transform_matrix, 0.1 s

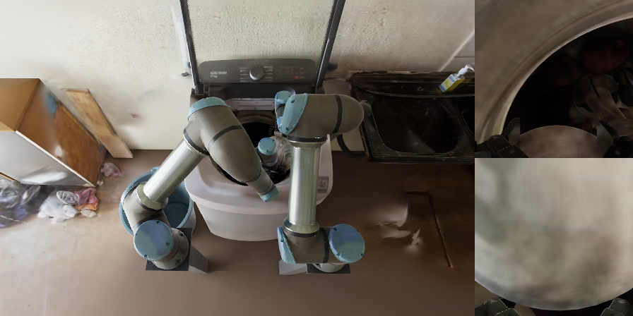R 594 -199 -164, -17 -11 -98, 33 93 -17, 87. L 411 -135 -169, 6 -18 -98, 33 93 -15, 88. Camera -132 30 1043, 46 1 -89, 2 -100 -1
right matrix: -0.929 0.329 -0.168 0.594 0.350 0.930 -0.114 -0.199 0.118 -0.165 -0.979 -0.164; gripper: 0.087
left matrix: -0.940 0.334 0.062 0.411 0.319 0.931 -0.177 -0.135 -0.117 -0.146 -0.982 -0.169; gripper: 0.088

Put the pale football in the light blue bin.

right matrix: -0.929 0.329 -0.169 0.592 0.349 0.931 -0.107 -0.194 0.122 -0.158 -0.980 -0.120
left matrix: -0.941 0.330 0.072 0.415 0.314 0.934 -0.172 -0.132 -0.124 -0.139 -0.982 -0.121
